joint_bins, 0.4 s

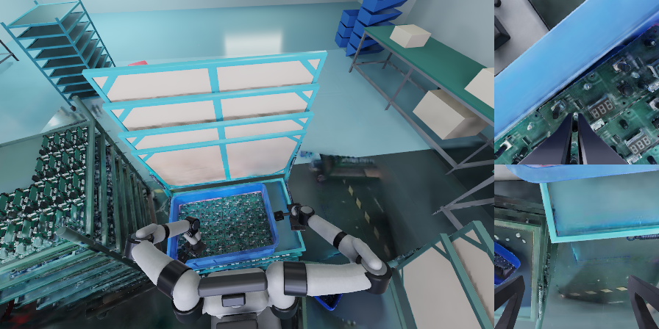R joints -74 91 -82 -130 0 29 -61, 314 -298 212, 3 -2 -100, 100 0 3, 89. L joints -70 46 -101 -95 -83 -62 -18, 235 239 42, -28 16 -94, 58 82 -3, 5. Camera -76 -41 1218, 61 -3 -79, -8 -100 -2

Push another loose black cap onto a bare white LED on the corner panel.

128 128 128 128 128 128 128 253 129 128 127 128 127 129 128 1
